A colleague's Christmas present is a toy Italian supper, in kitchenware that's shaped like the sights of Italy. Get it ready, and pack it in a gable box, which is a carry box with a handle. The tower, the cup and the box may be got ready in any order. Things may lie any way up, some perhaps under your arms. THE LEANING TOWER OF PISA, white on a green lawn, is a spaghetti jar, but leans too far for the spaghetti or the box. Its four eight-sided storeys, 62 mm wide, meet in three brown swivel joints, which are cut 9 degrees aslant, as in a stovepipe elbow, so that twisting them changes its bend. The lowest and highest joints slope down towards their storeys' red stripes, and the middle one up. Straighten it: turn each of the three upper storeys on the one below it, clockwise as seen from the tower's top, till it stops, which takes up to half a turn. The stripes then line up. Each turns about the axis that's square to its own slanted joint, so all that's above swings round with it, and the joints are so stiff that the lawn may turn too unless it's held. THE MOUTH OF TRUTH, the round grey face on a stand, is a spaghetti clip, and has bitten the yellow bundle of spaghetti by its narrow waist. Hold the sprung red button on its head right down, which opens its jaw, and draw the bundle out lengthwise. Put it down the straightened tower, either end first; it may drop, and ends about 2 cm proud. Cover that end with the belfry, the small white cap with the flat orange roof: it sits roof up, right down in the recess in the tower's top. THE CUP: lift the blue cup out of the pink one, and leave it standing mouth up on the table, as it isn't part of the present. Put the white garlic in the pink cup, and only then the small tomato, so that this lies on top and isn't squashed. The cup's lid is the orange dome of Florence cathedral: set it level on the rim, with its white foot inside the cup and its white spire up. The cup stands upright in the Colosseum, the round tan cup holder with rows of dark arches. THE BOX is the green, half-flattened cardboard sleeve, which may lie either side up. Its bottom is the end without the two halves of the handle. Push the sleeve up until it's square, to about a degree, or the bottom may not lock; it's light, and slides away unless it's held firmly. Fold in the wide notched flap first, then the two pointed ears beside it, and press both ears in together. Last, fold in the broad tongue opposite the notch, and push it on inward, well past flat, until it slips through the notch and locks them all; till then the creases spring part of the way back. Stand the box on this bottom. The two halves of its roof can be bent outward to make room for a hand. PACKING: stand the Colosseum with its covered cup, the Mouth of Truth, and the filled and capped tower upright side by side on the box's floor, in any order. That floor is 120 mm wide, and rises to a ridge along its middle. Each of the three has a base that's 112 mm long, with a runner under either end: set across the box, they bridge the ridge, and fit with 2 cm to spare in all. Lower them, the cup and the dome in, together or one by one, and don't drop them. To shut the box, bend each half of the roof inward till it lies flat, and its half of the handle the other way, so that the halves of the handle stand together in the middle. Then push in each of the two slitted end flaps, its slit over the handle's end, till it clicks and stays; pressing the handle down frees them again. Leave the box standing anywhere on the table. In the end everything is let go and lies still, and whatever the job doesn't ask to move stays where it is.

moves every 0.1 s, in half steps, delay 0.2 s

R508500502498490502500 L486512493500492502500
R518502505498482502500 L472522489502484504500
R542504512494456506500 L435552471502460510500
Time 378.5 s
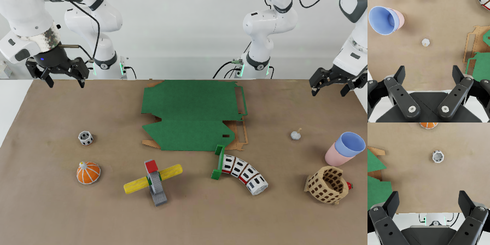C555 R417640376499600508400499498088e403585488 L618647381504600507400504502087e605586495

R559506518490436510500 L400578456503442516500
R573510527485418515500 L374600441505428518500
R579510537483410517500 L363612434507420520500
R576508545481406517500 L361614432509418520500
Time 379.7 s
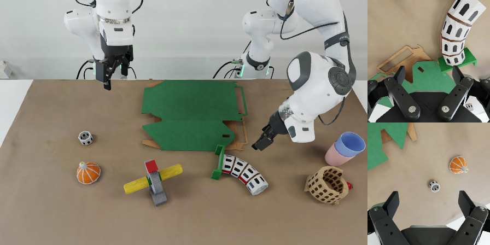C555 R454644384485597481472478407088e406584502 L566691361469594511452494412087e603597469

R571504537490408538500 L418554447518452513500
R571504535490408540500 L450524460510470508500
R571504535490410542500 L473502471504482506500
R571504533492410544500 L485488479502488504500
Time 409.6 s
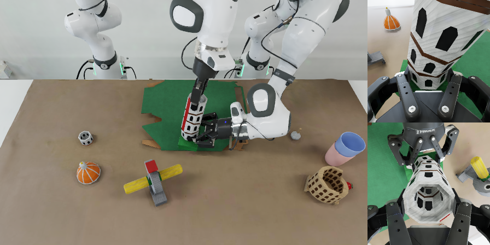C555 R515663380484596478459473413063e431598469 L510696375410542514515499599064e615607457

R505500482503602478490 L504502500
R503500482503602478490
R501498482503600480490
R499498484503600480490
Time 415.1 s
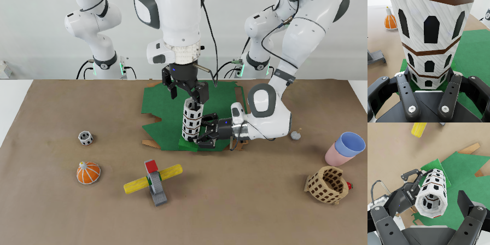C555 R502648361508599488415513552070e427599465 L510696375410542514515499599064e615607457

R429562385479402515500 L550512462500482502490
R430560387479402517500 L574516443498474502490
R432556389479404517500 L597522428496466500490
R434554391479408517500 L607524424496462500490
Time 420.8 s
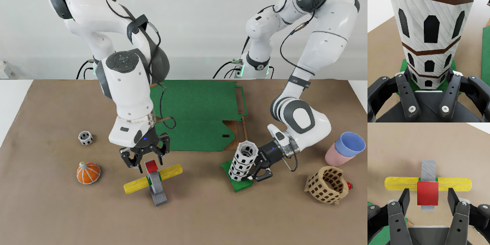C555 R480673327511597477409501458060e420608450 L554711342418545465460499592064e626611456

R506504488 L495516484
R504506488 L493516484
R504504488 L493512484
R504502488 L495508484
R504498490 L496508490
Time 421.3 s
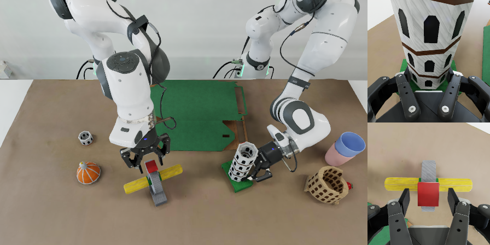C555 R481674327511597477409501458060e420609450 L554712341418545465459498591064e626612456

R504496494500500500460 L498508494
R502496498500500500460 L500508500
R500498502502500502460 L502508502
R498500504502500502460 L502508504
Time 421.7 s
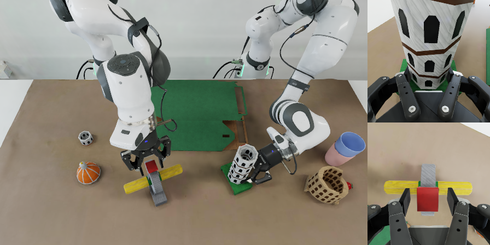C555 R481674325512596476409501458043e420610449 L554712339418544464459497591064e626613454

R498500506502500502470 L502508504
R496500506502500500470 L502508504
R496500506502500500470 L502508504
R496500506 L502508504
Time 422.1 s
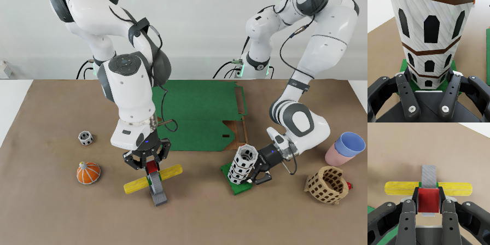C555 R482674325511596476409500458031e421610449 L554712339418544464459497591064e626614454

R496500506 L502508504
R496500504 L502508504
R496500504 L502508504
R498500504 L502508504
L502508504
L502508504
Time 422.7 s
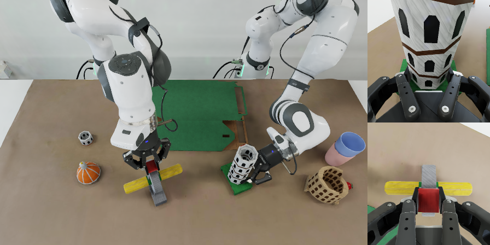C555 R482674325511597476409500458031e421610449 L554712339418544464459497591064e626614454

L502508504
L502508504
L502508504
L502508504
L502508504
L500504502
L500500500
L500500500500500500523
L500500500500500500523
L500500500500500500523
L500500500500500500519
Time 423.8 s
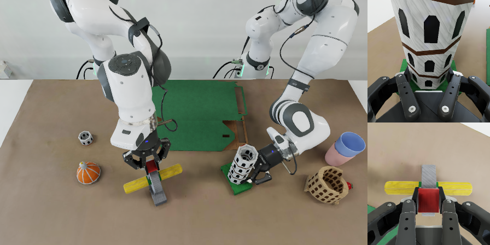C555 R481674325511597476409500458031e421610449 L554712339418544464459497591068e626614454

L500494500498500500507
L500492500
L498492502
L500492502
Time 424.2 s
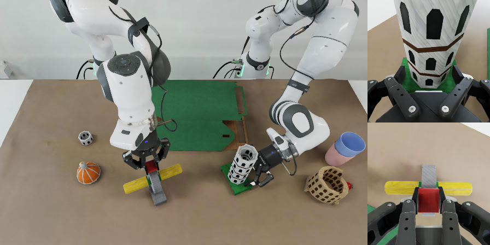C555 R481674325511597476409500459031e421610449 L554713339418544464459497591087e627614454

L500494502
L502496502
L504496504
L504496504
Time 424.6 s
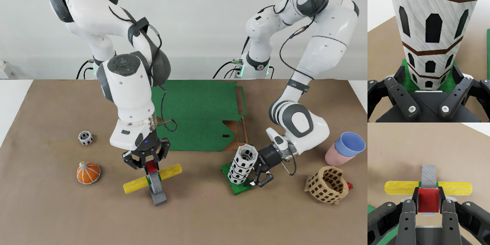C555 R481674325511597477409500459031e421610449 L553713339417544464459497591087e627614454

R500494502 L504496504
R500488502 L504496504
R500468504 L504496504
R498448502 L502496504
R486446511498486500490 L506492506
R473444517494476498490 L508486508
R461454524494466496490 L518474513
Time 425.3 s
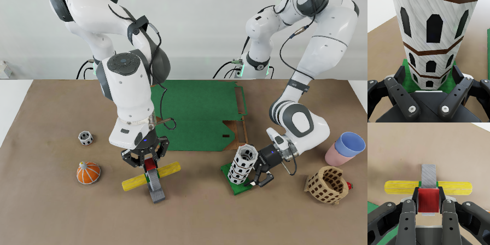C555 R479673328509597479409500458031e419608450 L554712339418544464459497591087e627614454

R451466534494462496490 L527462521
R459486526492468496490 L551452534
R473502517490476496490 L572444547
R492510506488486498490 L578428561506500500500
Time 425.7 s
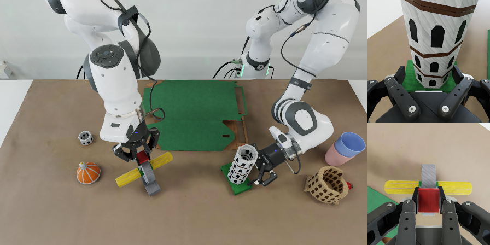C555 R472670333514598483417502444031e416604453 L557708339418543463458499591087e627611458

R506510496488492496490 L573412573508500498500
R512504490490494496490 L547384586510496492500
R515500487490496496490 L522360597512494488500
R515504485492496496490 L492346604515490485473
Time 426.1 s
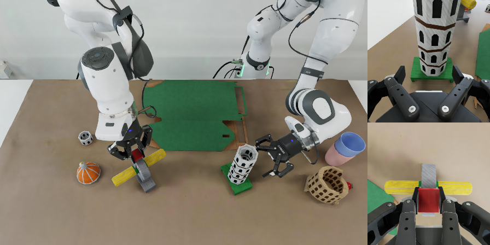C555 R470674335514598483420501440031e413601457 L569696345418542462458500591087e625602468

R515508483492496496490 L474340607517488483473
R515504483492496496490 L432362599517484483473
R515502483492496496490 L396386588515482483488
R515500483492496496490 L359434566513482484500
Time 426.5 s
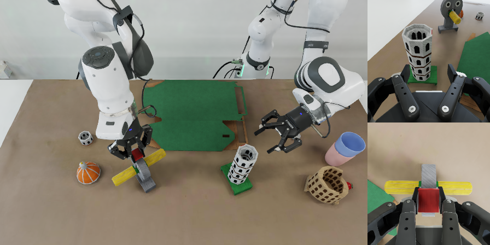C555 R470674336514597483420501440031e413600457 L566672356422550462456499590060e610590487

R515500483492496496490 L336472546513484486500
R515500483492496496490 L329508517510482488500
R513500484494498496490 L330528497510484492500
R508500488 L335546477510486494500
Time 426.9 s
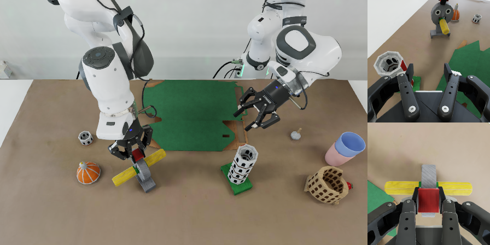C555 R470674335515597481421500439031e413600457 L543665364431560460450500586060e594586500

R504500490 L337560459512488496500
R504502494 L336568437512490500500
R502502496 L333580421512490506500
R502504496 L337594413512490508500
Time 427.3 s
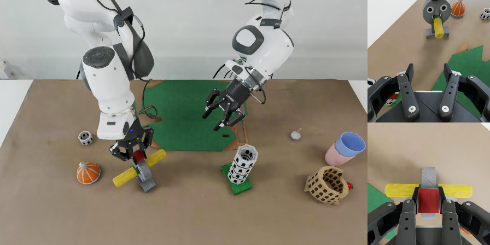C555 R471674334516597480421500439031e413600457 L520671365442569456443506582060e593589492

R500504496 L343608414514490507500
R500504496 L373594429512492502500
R500504496 L400568442508494500500
R500504496 L440536458504494500500
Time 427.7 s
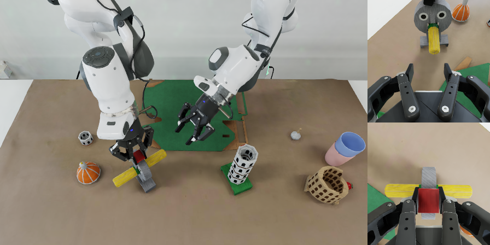C555 R471674334516597479421500439031e413600457 L499685356444570457440501580060e594596472

L471514471
L489506480
L495508486
L494510488
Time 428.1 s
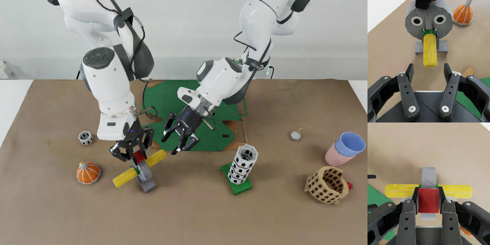C555 R471674334516597480421500439031e413601457 L492688352444571456439501580060e588602465

L494512490
L492512492
L490510494
L492508496
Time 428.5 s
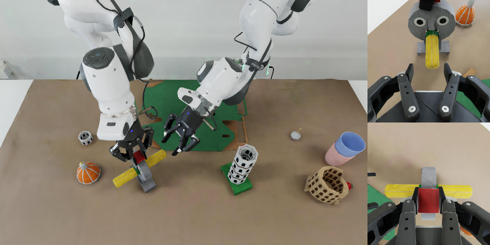C555 R471674334516597480421500439031e413601457 L492688351445571456438501578060e588602465

L494506496
hold
hold
hold
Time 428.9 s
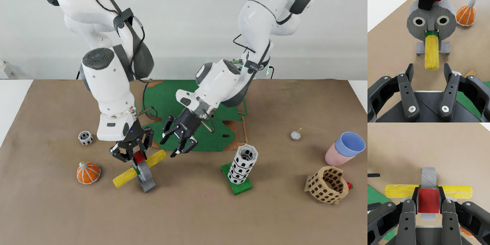C555 R471675333517596480421501439031e413601457 L491690350445571456438500578060e587603464

L502496504
L502498504
L502498504
L502498504
L504498504
L504498504
L504498504
L504498504
L504498504
L504498504
L504498504
L504498504
R498500504 L504498504
R496502506498500500490 L504498504
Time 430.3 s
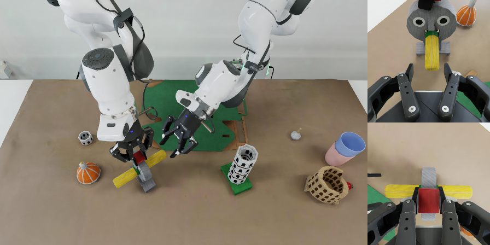C555 R471674333516597480421501439031e413601456 L491689350445571456438500578060e587603464

R494504510494500496490 L504500504
R489506514490500494490 L504500504
R485508519488500492490 L502502502
R481508525486500489490
R477502529488502490490
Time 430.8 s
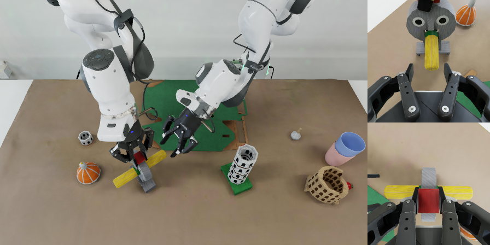C555 R472676333518596478421500438031e413600457 L491689351445571456438500578060e587603464

R477502529490502492490
R481500527494502494490
R485500523
R487500520
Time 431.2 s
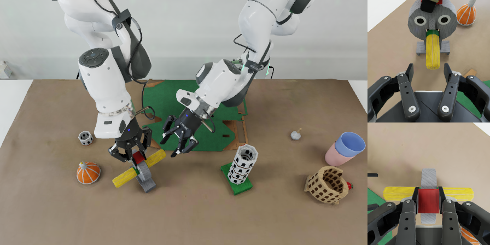C555 R470676334521594474421501438031e412598460 L491689351445571457438500578060e587603464

R489500518
R489500518
R489500518
R489500518
R489500518
R489502518 L492502504
R489506518 L486504507
R489514516 L480506511
R489522516 L475508515
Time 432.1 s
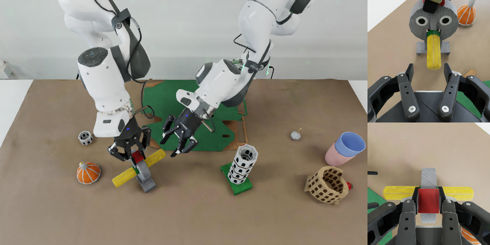C555 R470676334521594475421501438031e411598461 L491689351445571457438500579060e587603464

R489526516 L480508511
R489530516 L486506505
R489530516 L494504498
R489530516 L498504496
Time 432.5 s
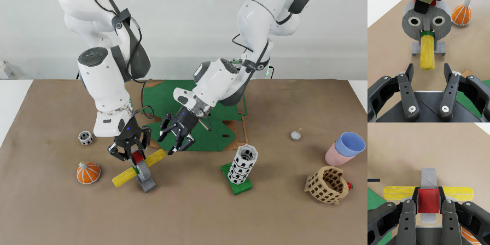C555 R470676335521594474421501439031e411597461 L488690354444572458439499579060e586603464

R489530516 L498504494
R489530516 L498504494
R489530516 L498502494
R489530516 L498502496
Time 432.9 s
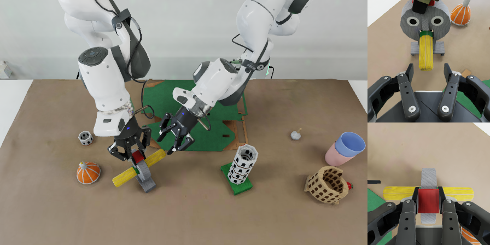C555 R470676335521594473421501439031e411597461 L488690353444572458439499579060e586603465

R489530516
R489530516
R489530516
R489530516
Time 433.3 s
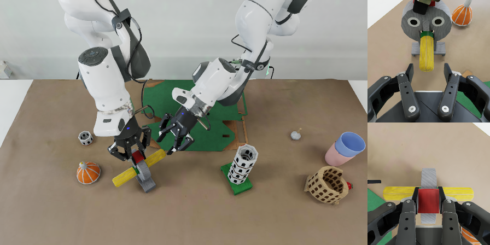C555 R470676335521594473421501439031e411597461 L488690353445571457438500578060e585603465

R489530516 L496506496
R489530516 L492508494
R489530516 L485520485
R489530516 L477528479
R489530516 L469534471
R489530518 L463536463
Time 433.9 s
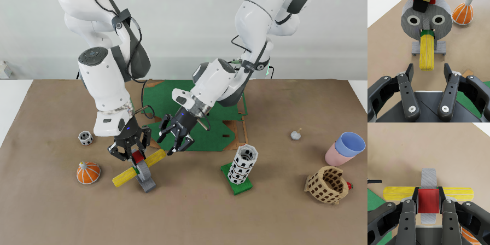C555 R470676334521594473421501439031e411597461 L488692353446572457438501578060e584604464

R487530518 L465528463
R487530518 L469520467
R487530518 L477510473
R487530518 L485502479
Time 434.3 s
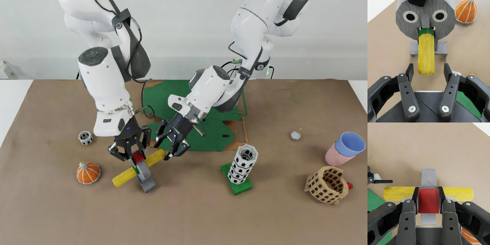C555 R470676334521594473421500439031e411597461 L484697350446572457438501578060e582607461

R487530518 L489496484
R487530518 L493496486
R487530518 L492496488
R487530518 L492498488
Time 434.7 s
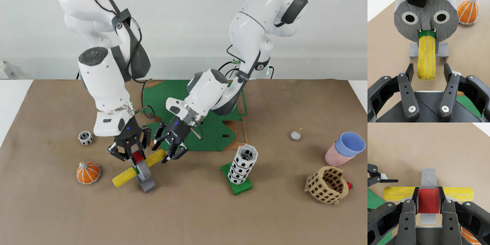C555 R470676334521594473421500439031e411597461 L483698349446572457438500578060e581609459

R487530518 L492498490
R487530518 L494500494
R487530518 L496502496
R487530518
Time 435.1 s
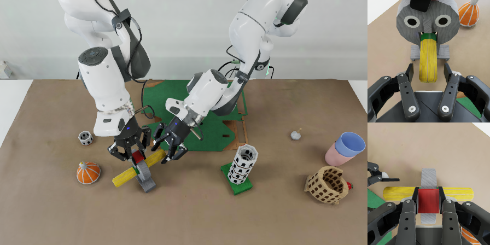C555 R470676334521594473421500439031e411597461 L483697348445571456438500578060e581610459

R487530518 L500500502500502500460
R487530518 L500500504500502500460
R487530518 L500500504500502500460
R487530518 L500500504500502500460
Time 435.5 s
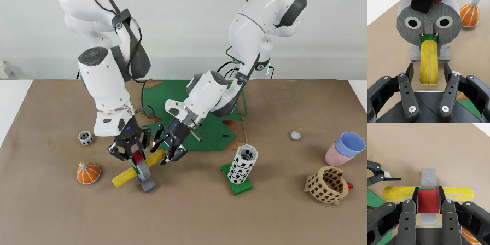C555 R470676334521594473421500439031e411597461 L482698347445571456438500578045e581610458

R487530518 L500500504500502500468
R487530518 L500500504500502500468
R487530518 L502500504500502500468
R487530518
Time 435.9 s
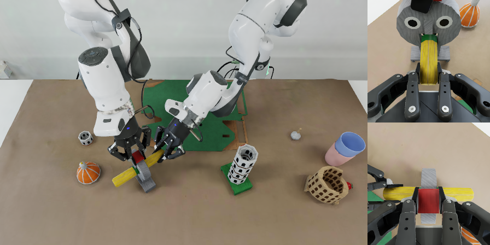C555 R470676334521594473421500439031e411597461 L482698347445571456438500578031e581610458

R487530518 L504500500
R487530518 L504500500
R487530518 L504500500
R487530518 L508500504
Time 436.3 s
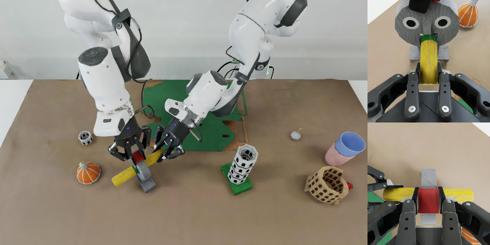C555 R470676334521594473421500439031e411597461 L482697348444571457438500579031e581610458

R487530518 L512500508
R489530518 L523500517
R487530518 L535498527
R487530518 L547498538
